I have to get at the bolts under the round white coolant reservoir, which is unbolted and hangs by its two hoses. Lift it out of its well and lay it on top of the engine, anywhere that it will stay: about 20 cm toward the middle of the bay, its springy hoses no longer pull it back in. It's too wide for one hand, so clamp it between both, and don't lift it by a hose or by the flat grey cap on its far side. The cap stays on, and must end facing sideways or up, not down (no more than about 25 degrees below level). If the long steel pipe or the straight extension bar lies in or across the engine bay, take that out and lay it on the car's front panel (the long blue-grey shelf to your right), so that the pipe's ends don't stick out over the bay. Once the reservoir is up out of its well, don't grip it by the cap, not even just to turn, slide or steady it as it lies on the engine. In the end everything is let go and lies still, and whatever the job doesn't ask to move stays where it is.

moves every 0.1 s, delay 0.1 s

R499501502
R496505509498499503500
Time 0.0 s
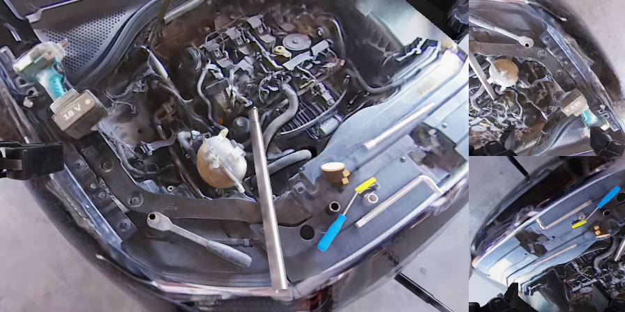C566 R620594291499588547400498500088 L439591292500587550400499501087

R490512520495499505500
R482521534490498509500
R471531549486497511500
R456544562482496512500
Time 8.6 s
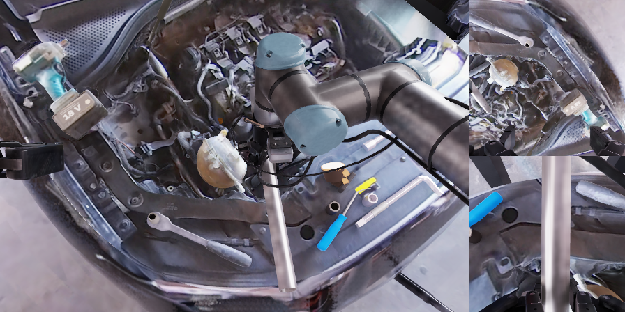C566 R522676317502597475400500492034 L439591292500587550400499501087

R500475500
R500474500
R500478500
R500484500
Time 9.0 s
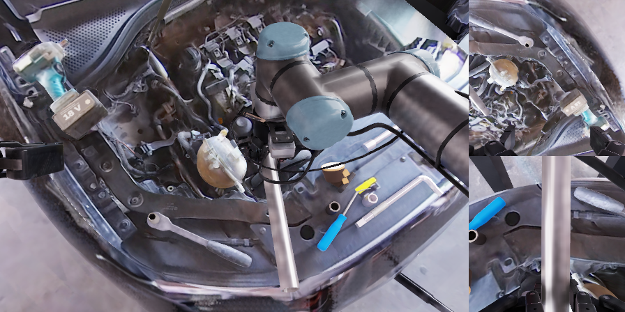C566 R522670317502597475400500492034 L439591292500587550400499501087

R500489500
R500494500
R500496500
R500497500
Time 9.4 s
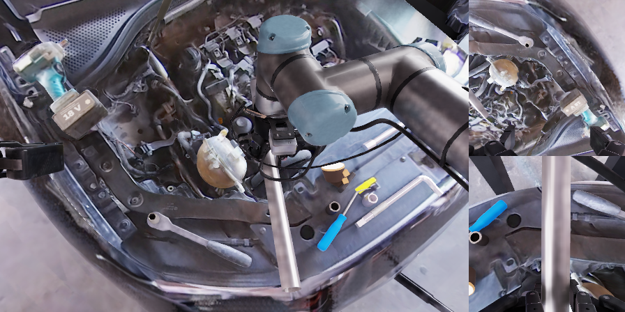C566 R522668317502597475400500492034 L439591292500587550400499501087

R500497500
R500498500
hold
hold
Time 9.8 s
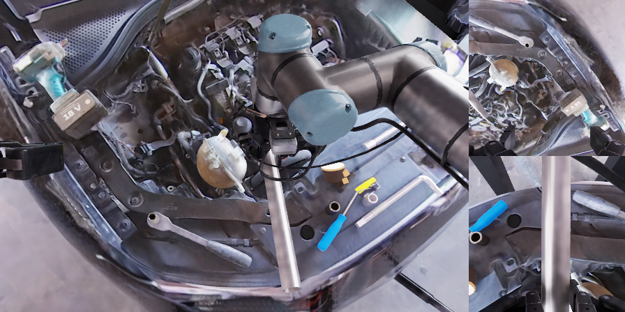C566 R522667317502597475400500492034 L439591292500587550400499501087

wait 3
R507501507501502500490
R528503525502508500490
R562505550505517499490
R604507575507526499490
R593507565506523499490
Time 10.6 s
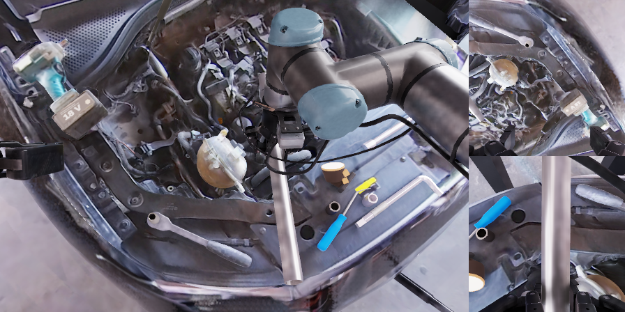C566 R527667323500597477400500498034 L439591292500587550400499501087

R628509576507530498490
R599508555505523498490
R636509563507530497490
R607507546506524498490
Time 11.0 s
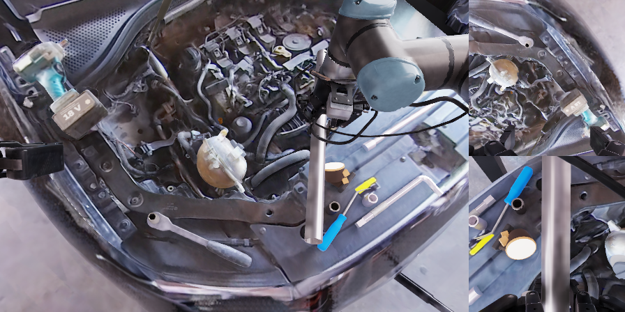C566 R554668340497599483402501521034 L439591292500587550400499501087

R646508550508531497490
R614506535506524498490
R649508534507530497490
R615507522505523497490
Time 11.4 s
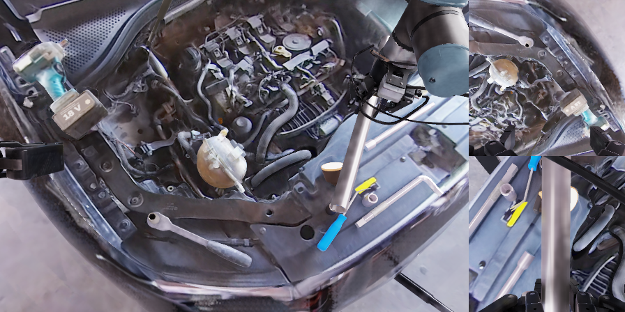C566 R584669352496599490409501542034 L439591292500587550400499501087

R643507518506528496490
R609506510504521497490
R626506505505524496490
R624505499505524496490
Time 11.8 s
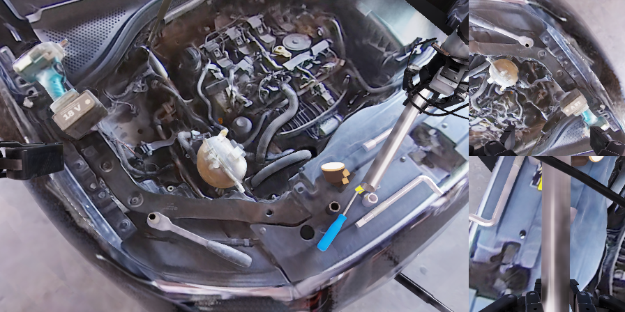C566 R614671358497600496420501560034 L439591292500587550400499501087

R609505496504521497490
R580504496503515498490
R549503496502510499490
R527503498501505499490
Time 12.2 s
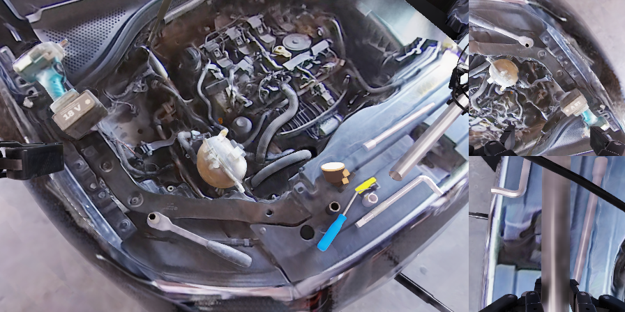C566 R640671358500600499432500573034 L439591292500587550400499501087

R513502499
R506503499
R503503499
R502503499
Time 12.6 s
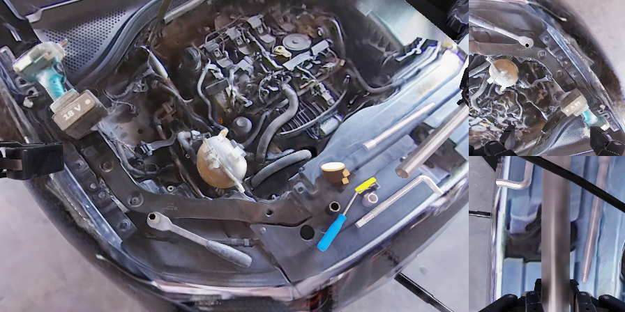C566 R644671357500600500434500575034 L439591292500587550400499501087

R500502499
hold
hold
hold
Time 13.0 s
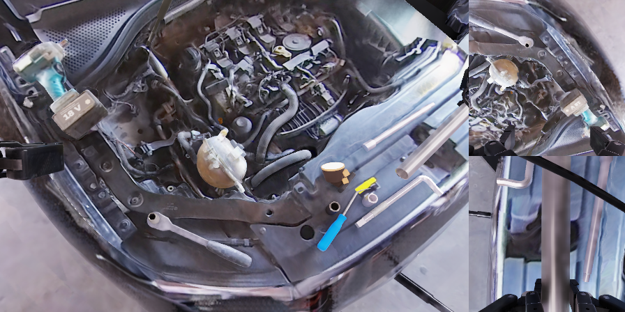C566 R645672357500600500434500575034 L439591292500587550400499501087

hold
R499506500
R499512501
R500517501
R500521501
R500522500
R500523500
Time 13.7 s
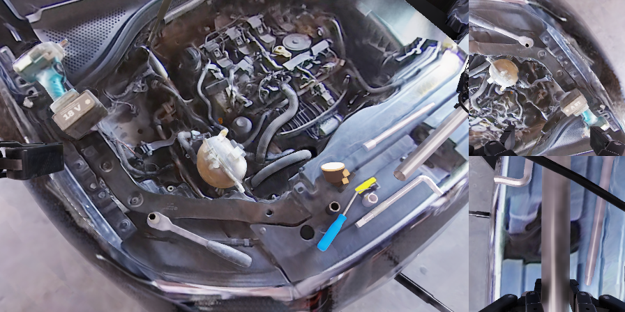C566 R645676357500600500434500575034 L439591292500587550400499501087

R500524500
R500524500
R500525501
R500524501
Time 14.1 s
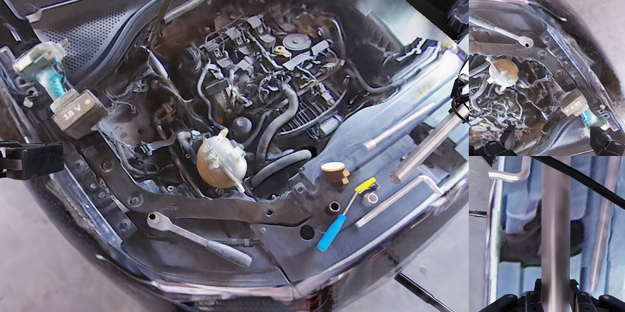C566 R645681357500600500434500575034 L439591292500587550400499501087

R500524501
R500524500
R500524500
R500524500
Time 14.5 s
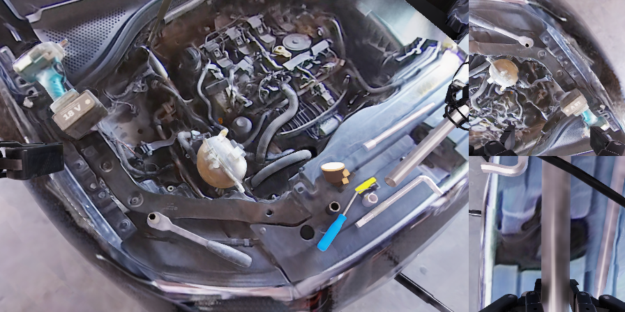C566 R645687357500600500434500575034 L439591292500587550400499501087

R500524500
R500522500
R500520500
R500516501
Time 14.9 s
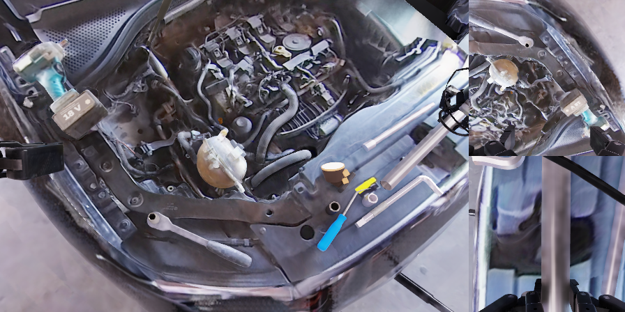C566 R645693357500600500434500575034 L439591292500587550400499501087

R500512501
R500509501
R500506500
R500504500
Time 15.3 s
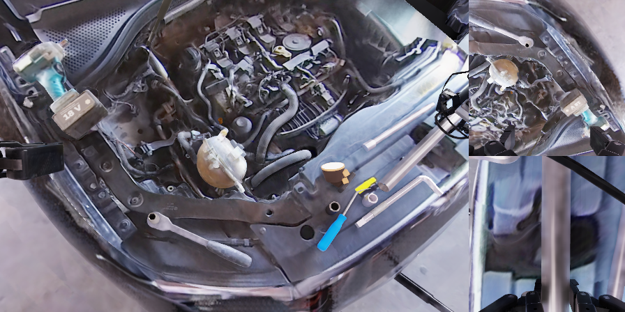C566 R645696357500600500434500575034 L439591292500587550400499501087

R500502500
R500502500500500500514
R500502500500500501512
R500502500500500501512
